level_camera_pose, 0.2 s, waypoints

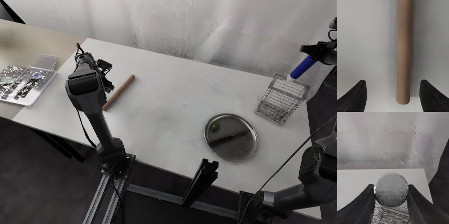R 518 390 505, 32 53 79, 94 -4 -35, 35. L -323 719 621, 2 98 19, 87 7 -48, 57. Camera 833, 1 83 55, 100 -1 0
R629598376532553579594496465035 L419680405502598519587507452057

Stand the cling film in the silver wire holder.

R631606380530558575594496465000 L422684409503598517587506451056
